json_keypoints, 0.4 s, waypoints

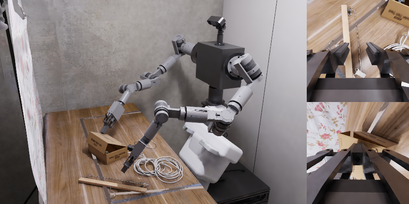R 757 49 110, 65 49 -57, -46 -34 -82, 0. L 724 470 99, 40 -34 -85, -66 -75 -1, 42. Camera 1024 1677 891, -32 -88 -34, -94 34 0
{"right": {"points": [678.5, -10.3, 178.5, 761.7, 52.1, 117.8, 752.5, 45.3, 101.5]}, "left": {"points": [676.1, 510.4, 201.5, 703.2, 446.3, 98.9, 744.0, 492.8, 99.3]}}

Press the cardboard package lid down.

{"right": {"points": [672.2, -12.9, 157.6, 757.2, 49.2, 99.2, 748.1, 42.8, 82.6]}, "left": {"points": [676.3, 550.4, 193.4, 704.0, 490.5, 87.9, 742.4, 544.6, 88.1]}}
